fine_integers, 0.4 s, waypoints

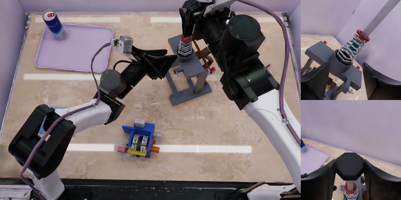R 446 -94 408, 93 38 0, 38 -93 0, 46. L 420 -38 236, 70 -68 23, -65 -46 60, 57. Camera 1 -10 907, 37 3 -93, 2 -100 -2
44589,-9400,40822,-20035,-3977,-20146,4587,42007,-3771,23617,14821,-743,14161,5725

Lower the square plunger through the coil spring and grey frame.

44625,-9398,39664,-19814,-4018,-20255,0,42021,-3758,23609,14781,-708,14233,5706
